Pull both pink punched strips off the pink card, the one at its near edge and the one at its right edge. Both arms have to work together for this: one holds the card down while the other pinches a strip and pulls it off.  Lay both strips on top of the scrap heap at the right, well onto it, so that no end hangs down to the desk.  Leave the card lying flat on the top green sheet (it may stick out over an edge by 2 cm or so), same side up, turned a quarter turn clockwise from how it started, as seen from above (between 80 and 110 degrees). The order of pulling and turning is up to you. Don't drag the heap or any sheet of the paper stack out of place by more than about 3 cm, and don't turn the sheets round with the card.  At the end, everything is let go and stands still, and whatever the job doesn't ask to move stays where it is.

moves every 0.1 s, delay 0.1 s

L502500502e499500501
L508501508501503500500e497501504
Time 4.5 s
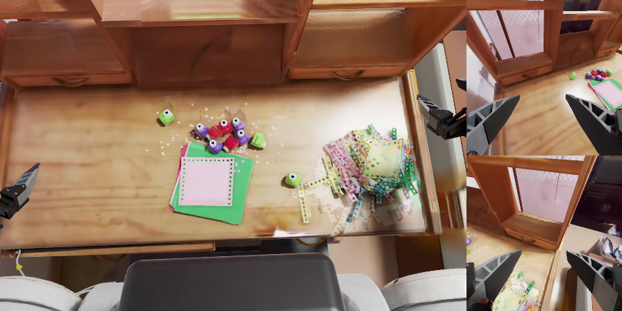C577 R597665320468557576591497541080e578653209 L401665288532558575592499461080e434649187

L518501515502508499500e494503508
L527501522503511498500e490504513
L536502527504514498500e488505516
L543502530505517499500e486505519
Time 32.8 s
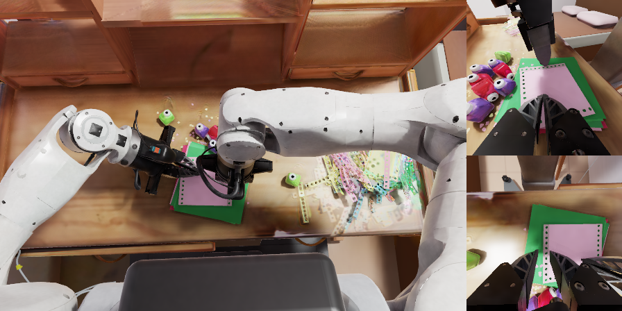C577 R498704284495598480400496505020e576617286 L479706288573566482475501403000e398638232

R497503498e495493506 L500502499
R498504498e495492506 L499502499
R498502502 L499502499
R498502501 L500502499
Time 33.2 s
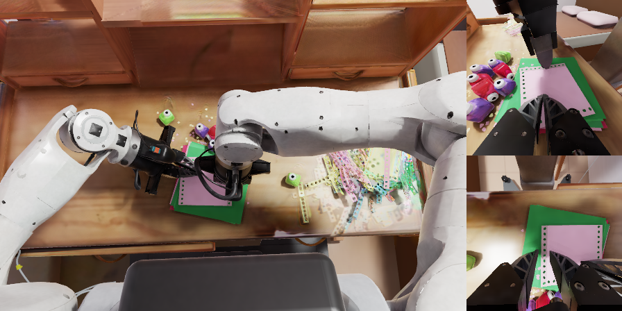C577 R498705283495598480400496505020e575616288 L479706288573566482475501403000e398638232

R499503500 L500502499
R500504499 L499502499
R500505499 L499502499
R500505498 L500502499
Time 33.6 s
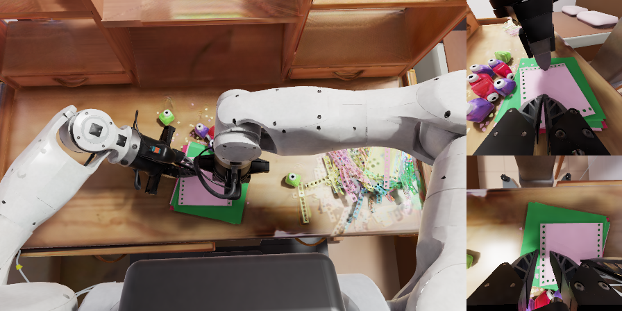C577 R497706284495598480400496505020e574616288 L479706288573566482475501403000e398638233

R500505498 L500502499
R500505498e497497503 L499502499e497497502
R500500500 L500500500
R500500500
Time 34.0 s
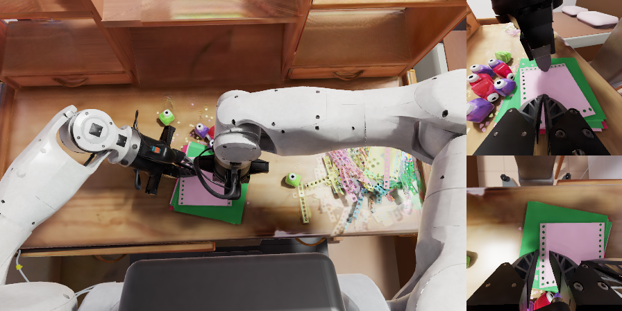C577 R497706284495598480400496505018e574616288 L479706288573566482475500403000e398638233

hold
hold
L500499500
L500497500
R500502499 L500496500
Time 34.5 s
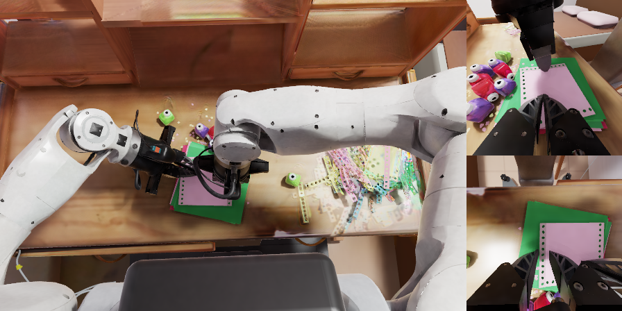C577 R497706284495598480400496505018e574615289 L479706288573566481475500403000e398638233

R500502499 L501496500
L501495500
R500502499 L501494501
R500502499 L500494501
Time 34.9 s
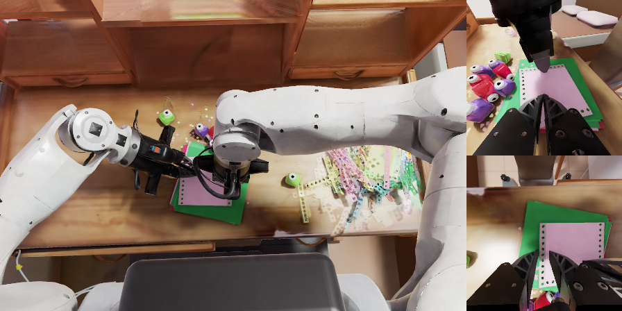C577 R497706284495598480400496505018e574615289 L479705288572566481475500403000e397637233

R501502499 L501495501
R501503499 L501495501
R500503499 L501495501
R500503499 L500496501
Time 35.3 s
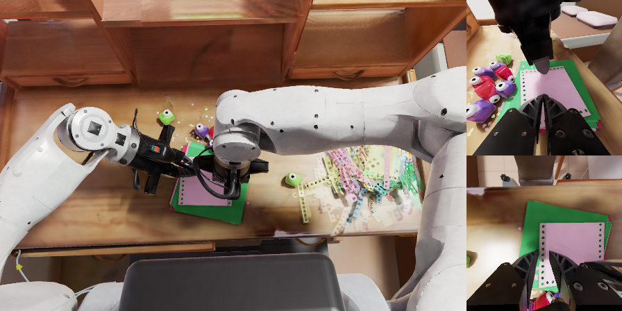C577 R497706284495598480400496505018e574615289 L479703288572566481475500403000e397637233

R501503499 L500497501
R501503499 L501498501
R501503499 L501498501
R501503499 L501498501
R501503499 L501498501
R501502499
R501502499
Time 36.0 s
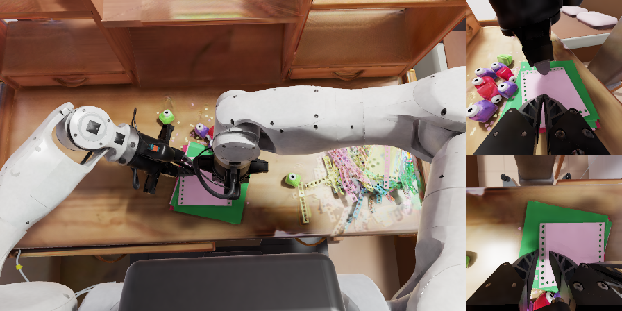C577 R497706284495598480400496505018e574615289 L479703288573566481475500403000e397636233

R501503499500500500490
R501503499500500500490
R502503499500500500493
R501503499500500500494
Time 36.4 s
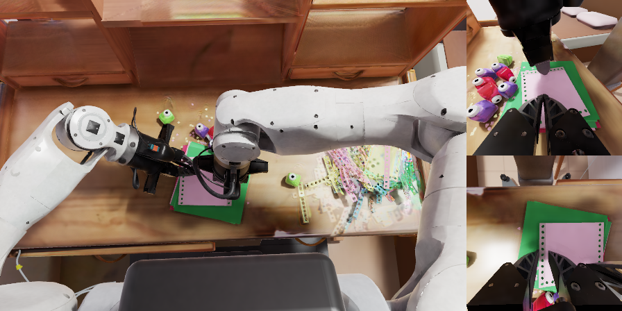C577 R497706284495598480400495505014e574615289 L479703288573566481475500403000e397636233

R501503499500500500494
R501503499
R501499499500500500504
R501495499
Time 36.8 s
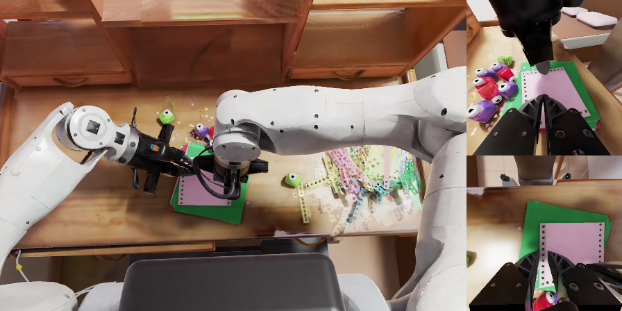C577 R497706284495598480400495504011e574615289 L479703288573566481475500403000e397636233

R501496499
R501498501
hold
hold
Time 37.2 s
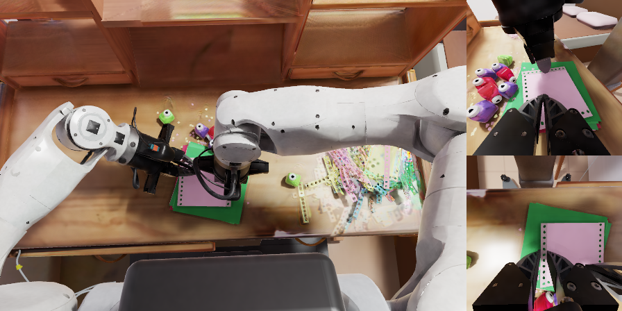C577 R497706284495598480400495505010e575615288 L479703288573566481475500403000e397636233

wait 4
R500499494500508500500
R501499488500515500500 L500500499
R501501488499510500500
R500501488499511500500 L501501499
R499501487500516501500
